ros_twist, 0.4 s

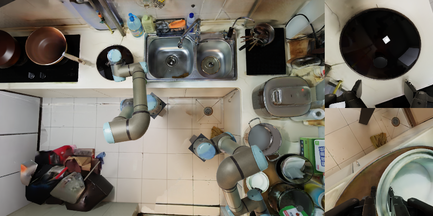R -1 -713 57, 26 5 -96, 95 16 27, 21. L 76 688 211, -3 48 -88, -100 -9 -1, 72. Camera 18 -5 1530, 1 12 -99, 65 -76 -9

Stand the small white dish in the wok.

right_twist: {linear: {x: 0.000, y: 0.000, z: 0.038}, angular: {x: 0.00, y: 0.00, z: 0.00}}
right_gripper: {position: 0.001}
left_twist: {linear: {x: 0.000, y: 0.000, z: 0.000}, angular: {x: 0.00, y: 0.00, z: 0.00}}
left_gripper: {position: 0.072}
